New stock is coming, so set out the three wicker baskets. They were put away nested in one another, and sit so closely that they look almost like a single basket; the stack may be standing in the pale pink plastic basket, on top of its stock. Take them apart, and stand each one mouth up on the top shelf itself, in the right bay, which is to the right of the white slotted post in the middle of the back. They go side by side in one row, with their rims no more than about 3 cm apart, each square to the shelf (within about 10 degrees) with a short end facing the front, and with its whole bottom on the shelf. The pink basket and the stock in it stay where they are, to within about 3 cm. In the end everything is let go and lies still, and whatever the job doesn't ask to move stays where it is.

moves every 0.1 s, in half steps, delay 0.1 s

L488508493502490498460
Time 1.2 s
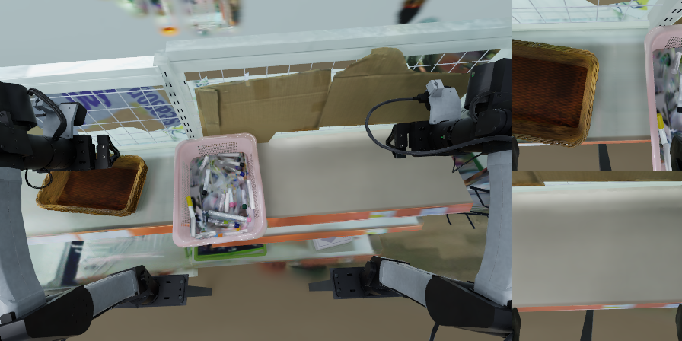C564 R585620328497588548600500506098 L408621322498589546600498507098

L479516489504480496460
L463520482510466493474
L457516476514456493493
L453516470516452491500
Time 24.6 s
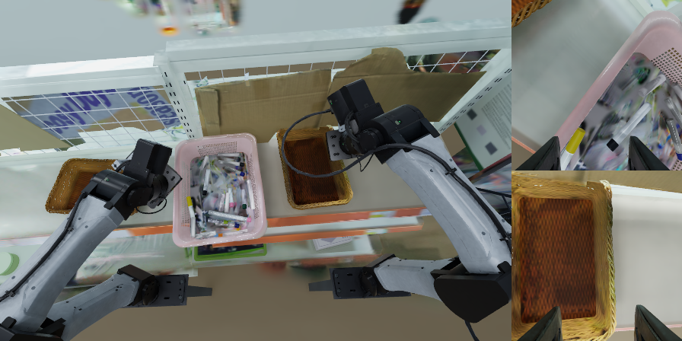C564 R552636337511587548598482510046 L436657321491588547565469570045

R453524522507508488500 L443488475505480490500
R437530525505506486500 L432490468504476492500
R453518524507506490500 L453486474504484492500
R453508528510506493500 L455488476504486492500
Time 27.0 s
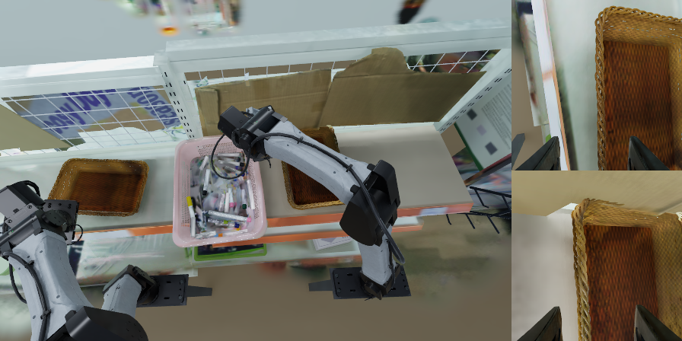C564 R514655349532580551592460506046 L371662296453583532506467594045

L493490516514504495500
L497490516514506495500
L497490516514506495500
L497488516514506495500
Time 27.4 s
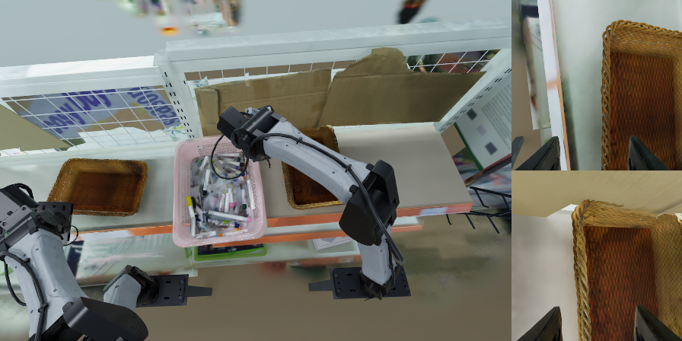C564 R514656349532580551591460506046 L367662295452582531503466594045

L497488516514506495500
L501488518514506495500
L507486520514508495500
L511486523514510495500
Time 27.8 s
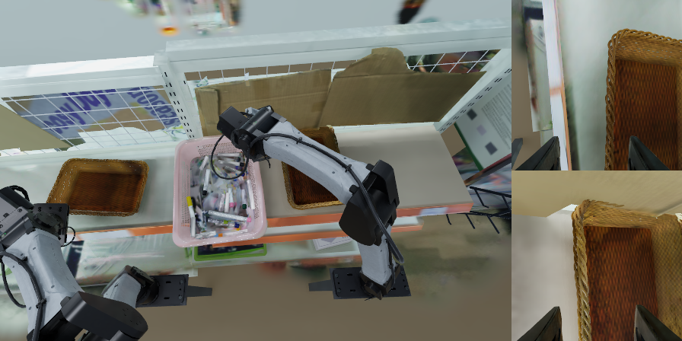C564 R514656349532580551591460506046 L365663294451582530501466594045

L511486523514510495500
L511486521514510495500
L511486521514508493500
L511486521512508495500
L509484518510506497500
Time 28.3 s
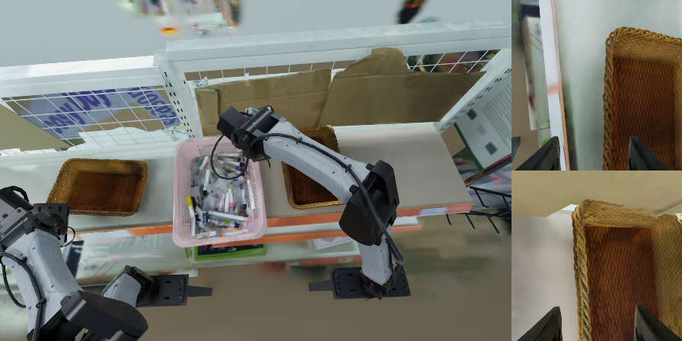C564 R514656349532580551591460506046 L366663295452582532502465593045

L505484514508504498500
L501484510506502500500
L500484506
L498486504
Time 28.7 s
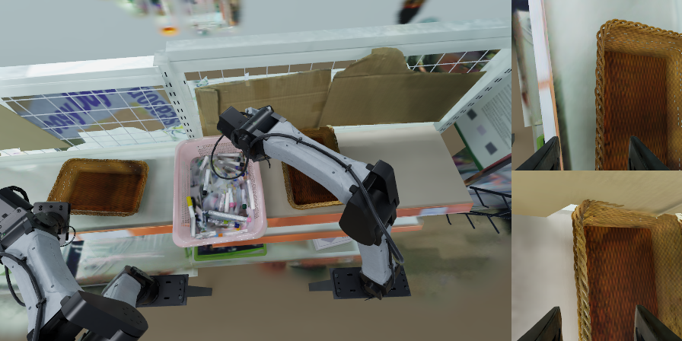C564 R514656349532580551591460506046 L367662297455582535503462592045

L498490502
L498494500
hold
hold
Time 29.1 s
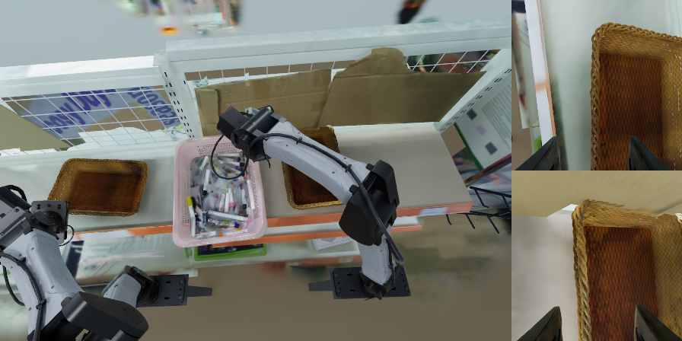C564 R514656349532580551591460506046 L366661297454581536504461592045

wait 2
R503518490492502500500 L507524510501506490500
R507538482482504497500 L513548519499510478500
R509560472474506497500 L521574529498516468500
R510574466468508498500 L524588533498518462500
R512564469470510498500 L523576529502516468500
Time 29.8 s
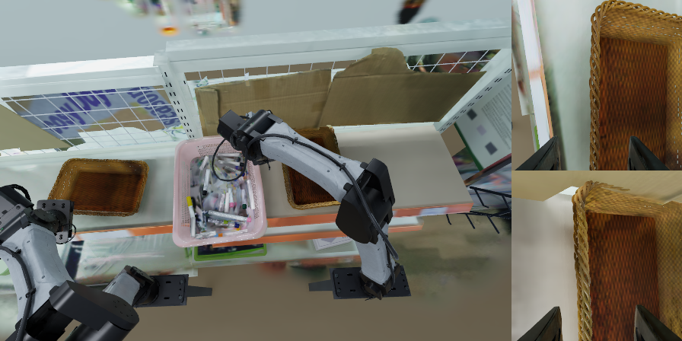C564 R514660347535582545590458508046 L368667300464586537503461592045

R519568477474510499500 L515580529501514476500
R521568485480508501500 L509582528501512484500
R524566491482508501500 L513592519495510484500
R522552497486506501500 L520580505493508484500
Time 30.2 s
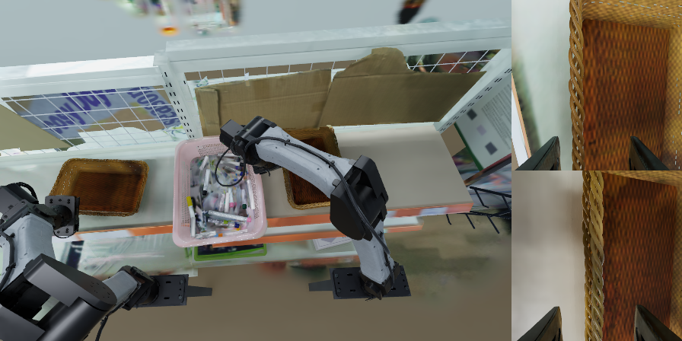C564 R516670342538586534589457511046 L367675306474587542504458591045

R522546503490506501500 L520556499493506488500
R520540507492504502500 L520540495494506492500
R522538509494502502500 L520534495494504494500
R522536507494502500500 L520534493494504494500
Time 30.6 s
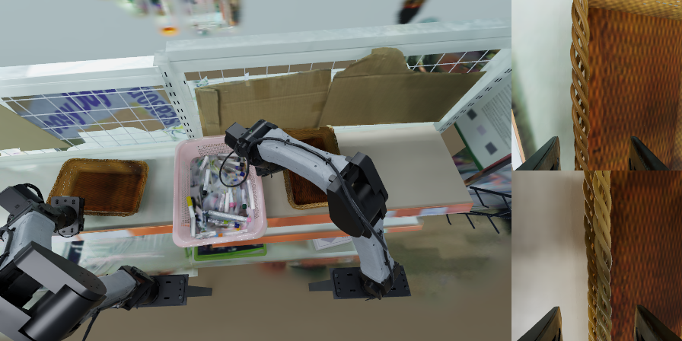C564 R518676343538587531590458510046 L367680307477588541503459591045

R520532505494500500500 L520534493494504494500
R518528505 L518534491494504494500
R518528505 L514526493496504494500
R520526505494500500500 L508514496
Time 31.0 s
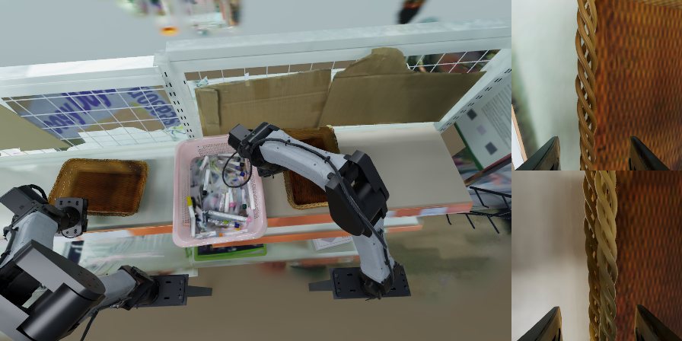C564 R519680344537588530590458510046 L369683307479589540503460592045

R518524507 L504506498
R516520505
R514516503
R512514501
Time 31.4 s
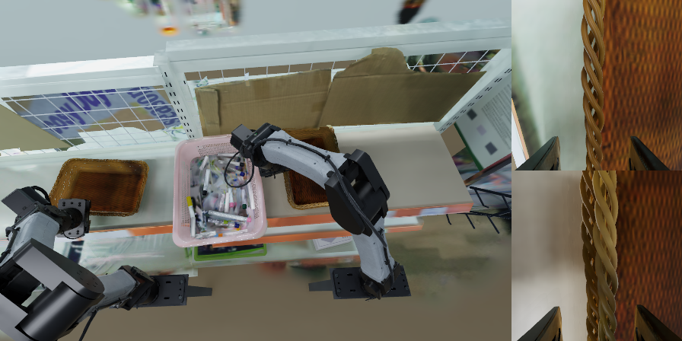C564 R520681345537588530590458510046 L370684306480590540504460592045

R512514501
R510510501
R506506500
hold
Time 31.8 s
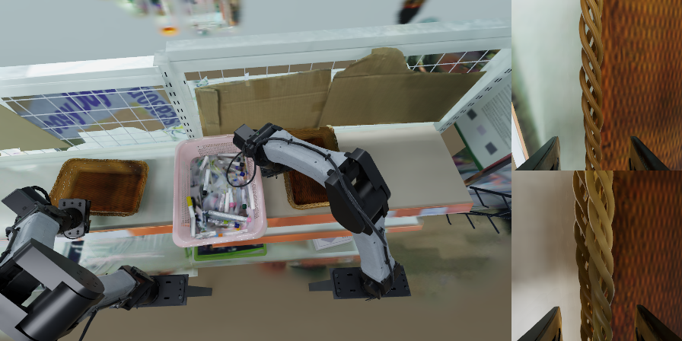C564 R522683345538588528590458511046 L370684307481590540505460592045

hold
hold
hold
R500500500500500500460
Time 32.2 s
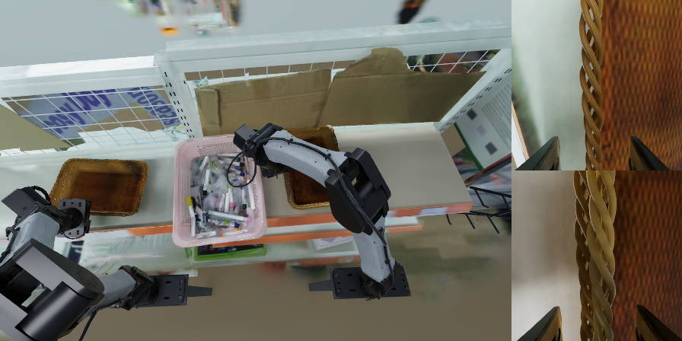C564 R522683345537588528590458511046 L370684307481590540505460592045

R500500500500500500460
R500500500500500500476
R500498500500500498488
R500498500500502498488
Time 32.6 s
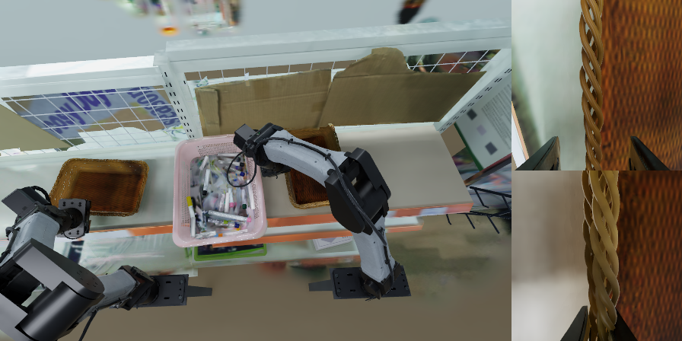C564 R522683345537589528590459511012 L370684307481590540505460592045

R500498500502502498488
R508472504
R520448505
R548448506
R569452514506502504490
R587454514508500504490
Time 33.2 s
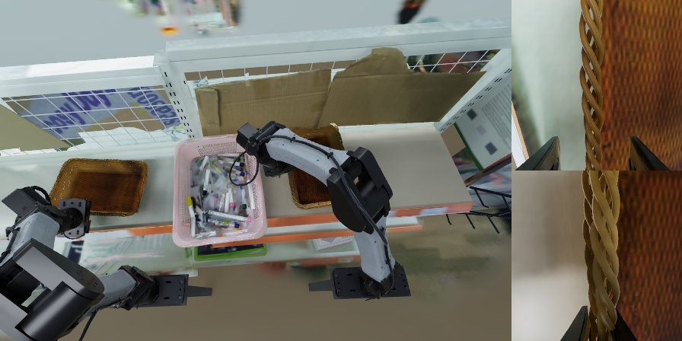C564 R526682344539589525590457511012 L370684307481590540505460592045

R564454511508498502490
R560458511508494500490
R566460511508494500490
R582460510508494500490
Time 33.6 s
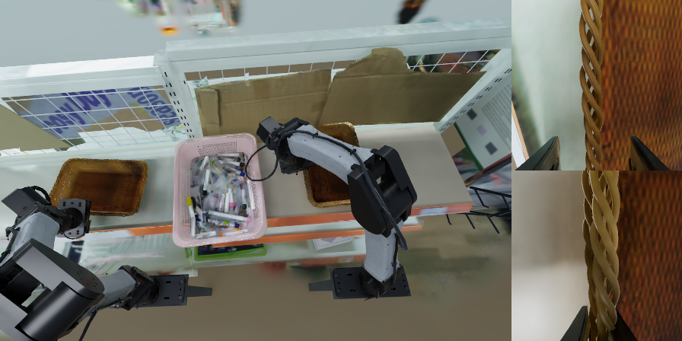C564 R538682345538589523591459509012 L370684307481590540505460592045

R564458511508496500490
R564460511508494498490
R568462511510494501490
R581462512510494501490
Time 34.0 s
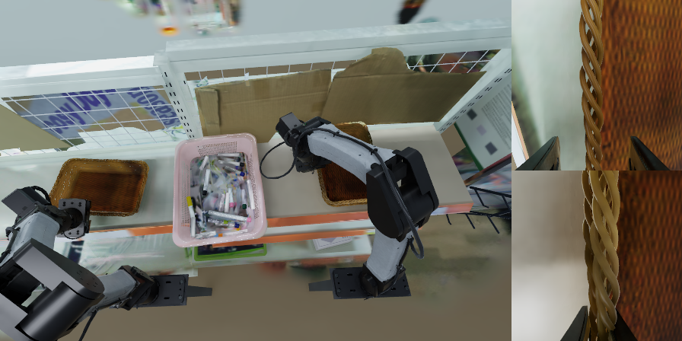C564 R549682346538590522591460509012 L370684307481590540505460592045

R564460511508496498490
R562462509508494496490
R568464511508494498490
R584462510508494498490
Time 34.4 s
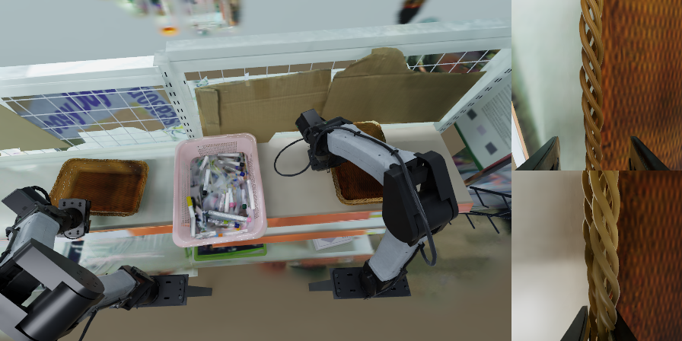C564 R560681347537590522591460508012 L370684307481590540505460592045

R564462509508496496490
R560464509508494496490
R566466511510494497490
R583464512510494499490
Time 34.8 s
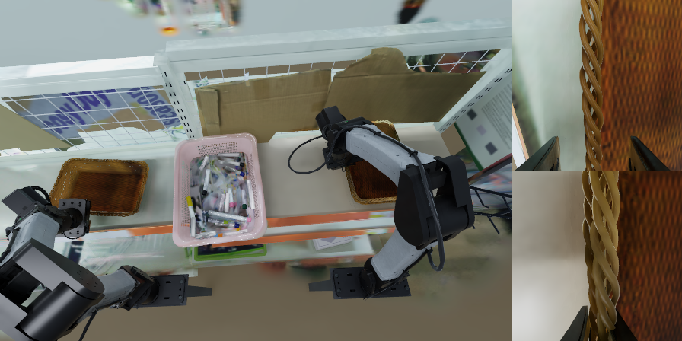C564 R571681348537591521592461507012 L370684307481590540505460592045

R564464507508494496490
R560464509508492496490
R566466511508492496490
R583464514508494496490
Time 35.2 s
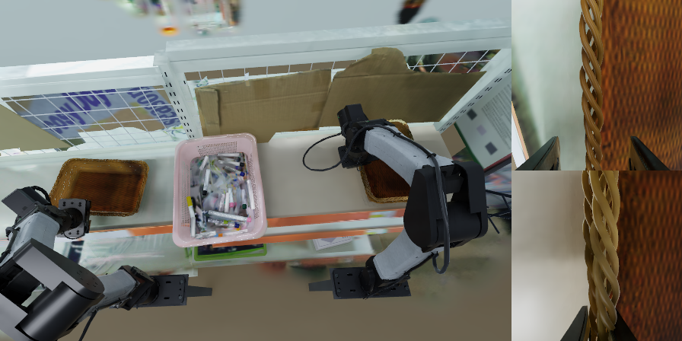C564 R582681349537591521592461507012 L370684307481590540505460592045

R562466507508496496490
R558466509508494496490
R564466511508494496490
R581464514508494496490
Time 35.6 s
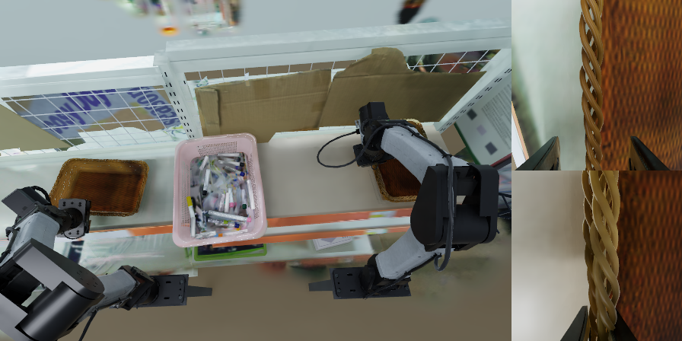C564 R594681349537591520592462506012 L370684307481590540505460592045

R562466509508494496490
R557466513508492496490
R557466517510492497490
R563466519510494497490
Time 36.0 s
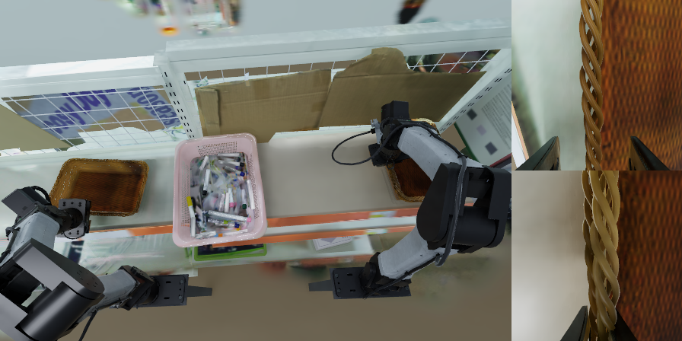C564 R605681349536591520592462505012 L370684307481590540505460592045

R561466519508496496490
R539466522508494496490
R529476527508494496490
R523482527510494497490
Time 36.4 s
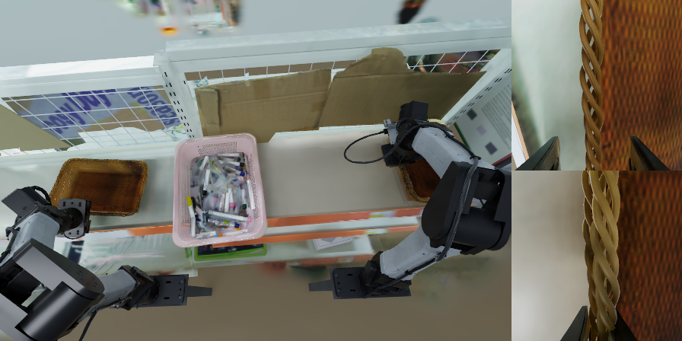C564 R613681349536591520593463505012 L370684307481590540505460592045

R523488525510496497490
R519490521508496496490
R517492517506496496490
R515494513504496496490
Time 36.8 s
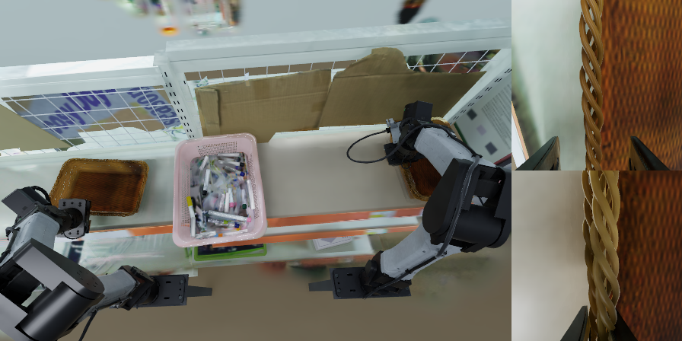C564 R616682351536591522592462505012 L370684307481590540505460592045

R515496511
R516500509
R512498507
R508496504
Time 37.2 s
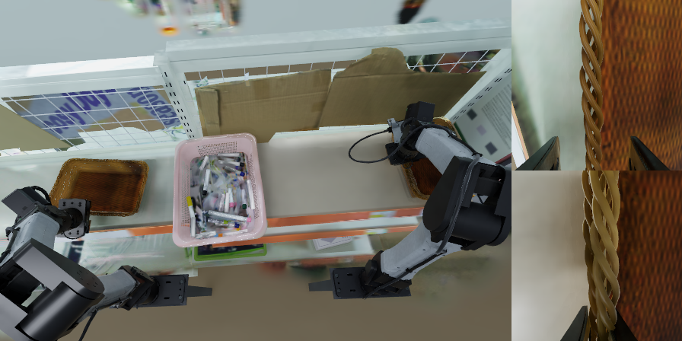C564 R618683352537590523592461505012 L370684307481590540505460592045

R504494502
R504494502
R502494502
R502494502
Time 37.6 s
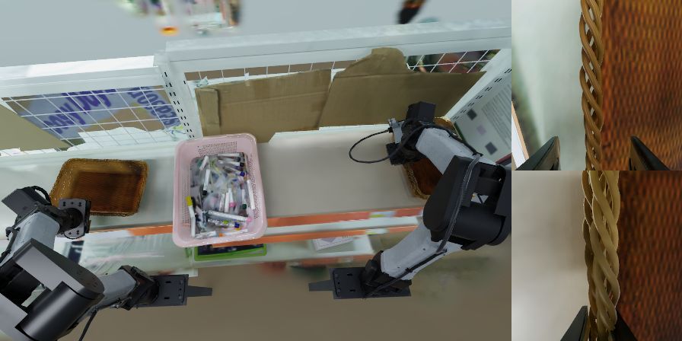C564 R618683352537590523592461505012 L370684307481590540505460592045

R502494502
R502494502
R500494502
R500494504
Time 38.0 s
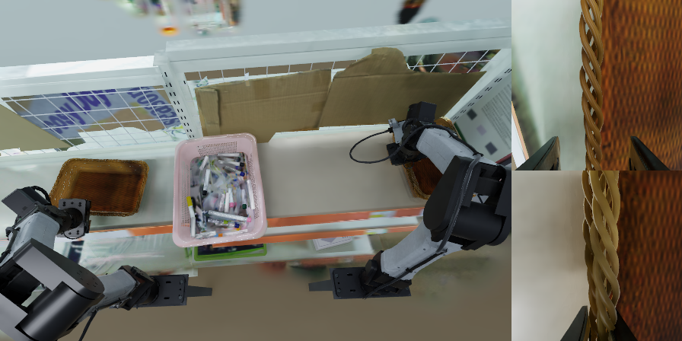C564 R619683352537590523592460506012 L370684307481590540505460592045

R500496504
R500494504
R500494502
R500496502
R500496502502500500514
R500496502502500500512
R500496502502500500509
R500496502
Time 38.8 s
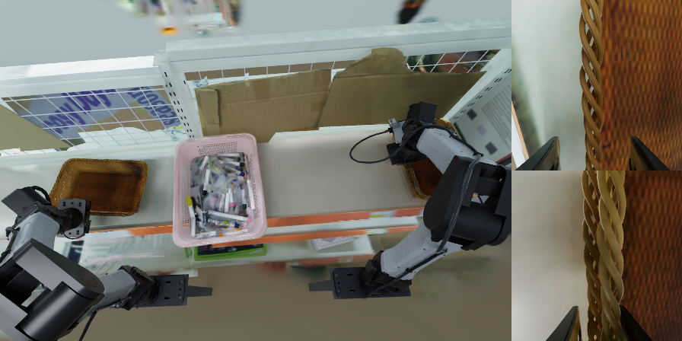C564 R619683352537590524592460506024 L370684307481590540505460592045

R500496502
R500496502
R498484494
R497470486
R497472486
R499482490
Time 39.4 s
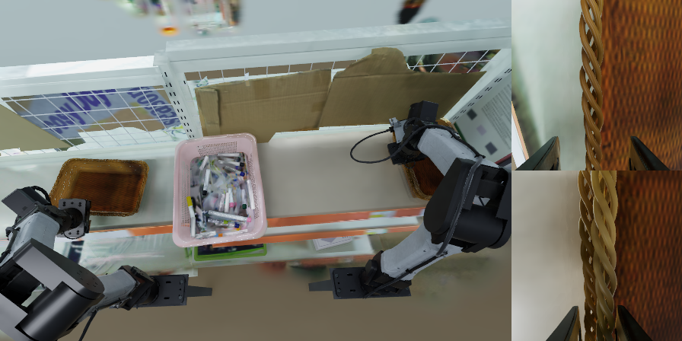C564 R619680351538589525591460506024 L370684307481590540505460592045

R498498492
R498504492
R496504492
R498504492
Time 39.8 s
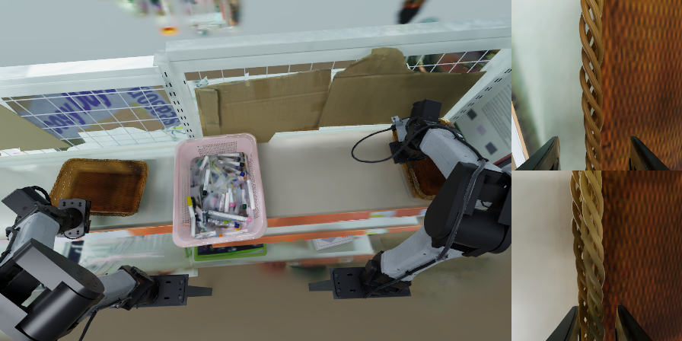C564 R619679351538589526591460505024 L370684307481590540505460592045

R498502494
R498502496
hold
hold
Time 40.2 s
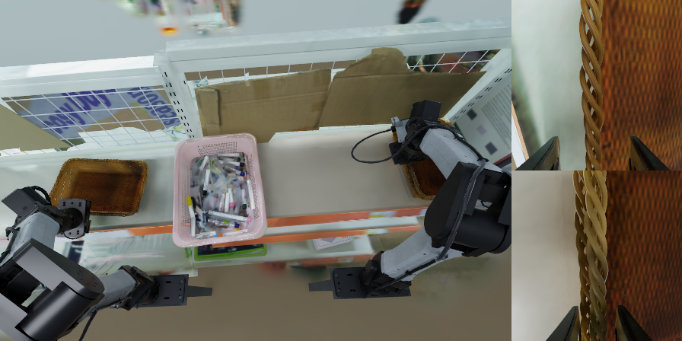C564 R619679350538589524591460506024 L370684307481590540505460592045

hold
R500500500500500502476 L500500502500500500460
R500500500500500502476 L500500500500500500460
R500500500500500500493 L500500500500498500478
R500500500500500500492 L500500500500498500492
